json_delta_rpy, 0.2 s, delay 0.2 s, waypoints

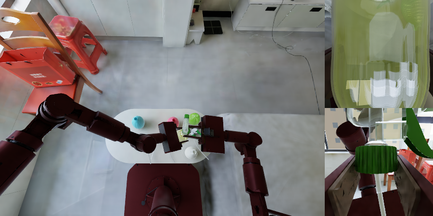R 364 -95 454, 9 99 11, 100 -10 2, 30. L 379 -110 259, 18 -76 -62, 97 23 0, 63. Base. Head 0 70. Camera 271 1 977, 34 0 -94, 0 -100 0

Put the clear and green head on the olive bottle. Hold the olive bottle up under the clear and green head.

{"right": {"position": {"x": 0.0, "y": -10.0, "z": -25.0}, "rotation": {"roll": 4.4, "pitch": -0.3, "yaw": 0.1}, "grip": 0.00}, "left": {"position": {"x": 0.0, "y": 0.0, "z": 16.0}, "rotation": {"roll": 0.1, "pitch": 0.2, "yaw": 0.1}, "grip": 0.31}, "head": {"pan": -0.1, "tilt": -0.2}}
